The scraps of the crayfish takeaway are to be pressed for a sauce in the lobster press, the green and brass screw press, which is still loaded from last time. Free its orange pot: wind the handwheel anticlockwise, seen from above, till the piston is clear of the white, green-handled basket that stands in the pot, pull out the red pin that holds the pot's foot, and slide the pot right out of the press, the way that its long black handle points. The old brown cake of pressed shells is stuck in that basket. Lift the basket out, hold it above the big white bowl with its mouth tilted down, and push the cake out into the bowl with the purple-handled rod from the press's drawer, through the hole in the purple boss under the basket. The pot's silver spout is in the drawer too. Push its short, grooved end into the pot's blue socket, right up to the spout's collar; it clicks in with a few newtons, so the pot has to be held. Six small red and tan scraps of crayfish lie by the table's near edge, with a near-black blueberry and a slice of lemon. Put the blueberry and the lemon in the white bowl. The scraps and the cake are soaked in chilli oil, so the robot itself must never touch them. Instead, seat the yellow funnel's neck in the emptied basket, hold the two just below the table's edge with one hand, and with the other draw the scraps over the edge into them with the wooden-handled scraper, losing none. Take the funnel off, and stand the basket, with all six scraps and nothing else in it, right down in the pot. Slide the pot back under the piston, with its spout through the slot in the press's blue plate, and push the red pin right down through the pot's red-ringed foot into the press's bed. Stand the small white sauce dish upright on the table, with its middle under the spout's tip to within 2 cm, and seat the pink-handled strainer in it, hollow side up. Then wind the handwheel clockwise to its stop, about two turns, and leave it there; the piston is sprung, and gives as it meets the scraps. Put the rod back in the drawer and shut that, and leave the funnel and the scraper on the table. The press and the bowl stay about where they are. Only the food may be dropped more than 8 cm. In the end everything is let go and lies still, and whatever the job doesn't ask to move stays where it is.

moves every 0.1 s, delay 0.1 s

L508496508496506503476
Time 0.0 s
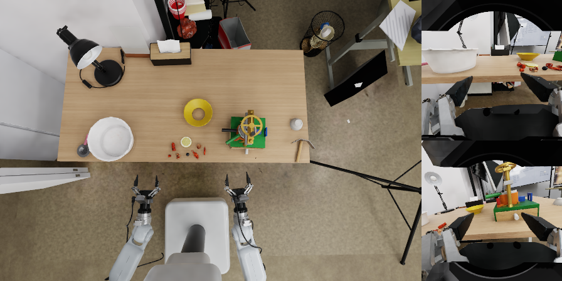C583 R532757251489493599598518512102e562750089 L416771247504498600600493496102e375746094

L517493515492511507476
L519483520492514508483
L521483519491514508500
L520483520492514508500
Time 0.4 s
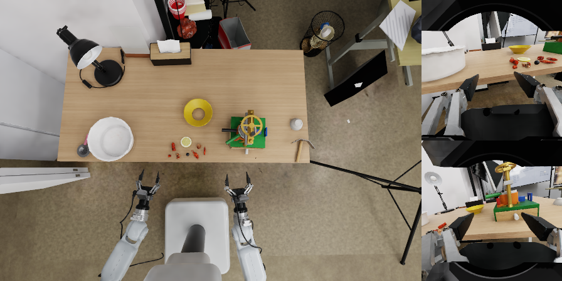C583 R532757251489493599598518512102e562750089 L423770253521514597598501479079e367743102

L521482520492514508500
L519484520492514508500
L520483520492514508500
L519487521492514508500
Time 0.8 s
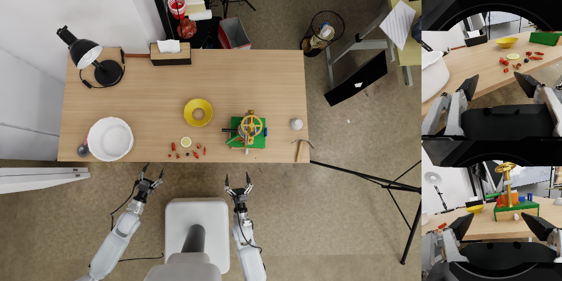C583 R532757251489493599598518512102e562750089 L432766260537531588591507459079e358740117

L520488521492514508500
L518493521491513508500
L518494521491513508500
L518496522491513508500e488480561
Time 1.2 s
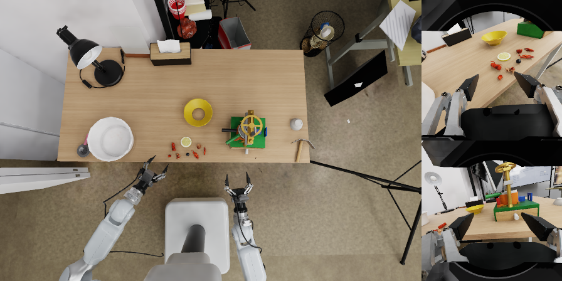C583 R532757251489493599598518512102e562750089 L441764267549547573579510440079e353737137

L517497522492513508500e490475563
L516501522491514509500
L517502522491514509500
L514503523491513510500e495440568
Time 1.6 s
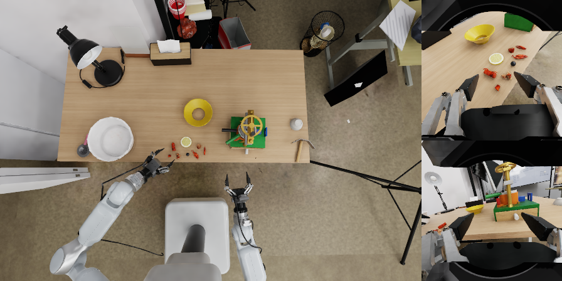C583 R532757251489493599598518512102e562750089 L449764274557561555564508424079e351725161

L513505522491513510500e504441564
L511506521492512509500
L510504520493510508500
L508504516494507506500e517472537
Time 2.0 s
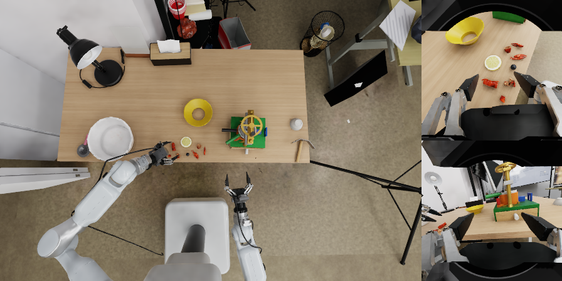C583 R532757251489493599598518512102e562750089 L456767280557574536549504413079e353708182

L502501511497504504500
L502502508497503503500
L504503507497504503500
L505502508497504503500e511479518
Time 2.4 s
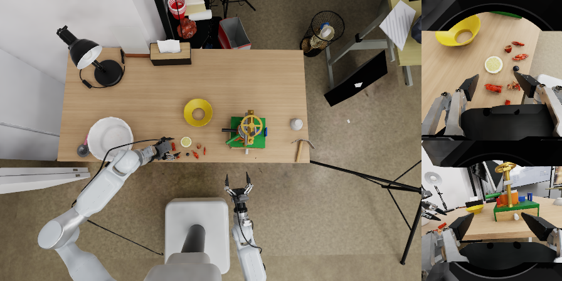C583 R532757251489493599598518512102e562750089 L458767283556578528543502410079e358701192

L503502508497503502500e510475517
L501501508498503503500
L502502507498503503500
L504501506498503502500
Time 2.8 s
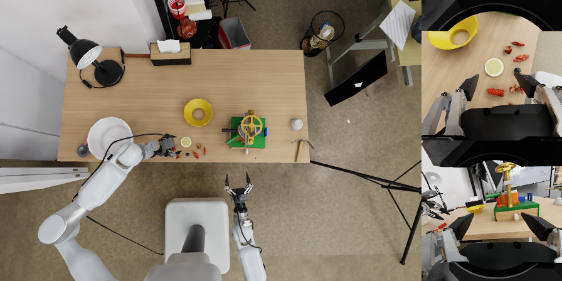C583 R532757251489493599598518512102e562750089 L460768285555581522538499408079e362695198

L502501504e508487509
L499500503e503488504
L497501502
hold
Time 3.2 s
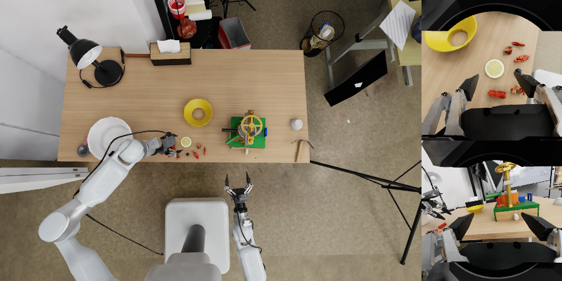C583 R532757251489493599598518512102e562750089 L460768286554581521537499407079e365692200

hold
hold
L505510503
L510521505
L513527503
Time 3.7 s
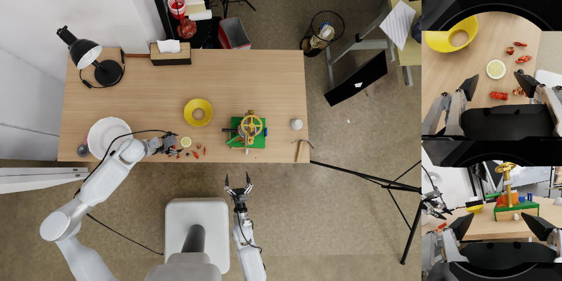C583 R532757251489493599598518512102e562750089 L463771287555581521537499407079e366692201

L511525503e514500511
L509517503e512494510
L504513503
L502506503500500501466
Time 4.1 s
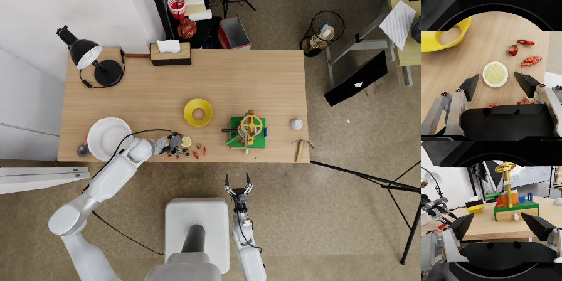C583 R532757251489493599598518512102e562750089 L467779288554581521537499407079e371693205

L501503501500500500466
L499501500500500500476
L499501500500500500488
L499501500500500500488
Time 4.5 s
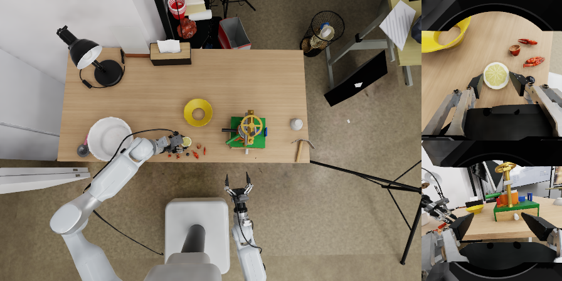C583 R532757251489493599598518512102e562750089 L467779289554581521537499407058e371693205

L499501500500500500488
L499492499
L499483499
L501476500e499479501
L503474500e501476502
L501486500
